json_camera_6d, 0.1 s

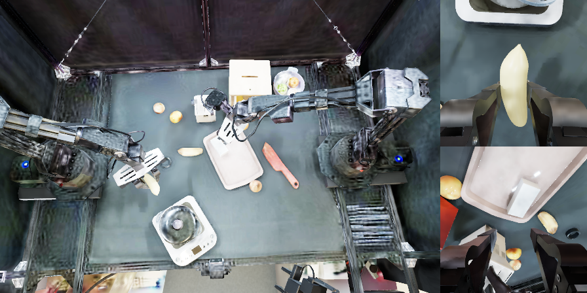R 21 -51 915, -35 23 91, -54 75 -39, 43. L -217 115 879, 13 51 85, -82 54 -20, 22. Camera 951, 0 -36 -93
{"right": {"position": [0.021, -0.051, 0.915], "rotation": [0.767, 0.627, 0.135, -0.540, 0.746, -0.390], "gripper": 0.043}, "left": {"position": [-0.217, 0.115, 0.879], "rotation": [0.563, 0.670, -0.484, -0.816, 0.543, -0.199], "gripper": 0.022}}

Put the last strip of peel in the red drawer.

{"right": {"position": [-0.017, 0.001, 0.913], "rotation": [0.849, 0.320, 0.420, -0.160, 0.914, -0.373], "gripper": 0.044}, "left": {"position": [-0.217, 0.115, 0.879], "rotation": [0.565, 0.669, -0.483, -0.815, 0.544, -0.199], "gripper": 0.011}}
